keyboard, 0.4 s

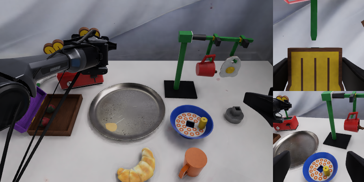R 246 254 253, -48 33 82, 88 24 42, 75. L -172 318 596, -31 33 89, -95 -22 -24, 66. Camera 497, -1 68 73, 100 1 0

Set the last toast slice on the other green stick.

L> w1 x41
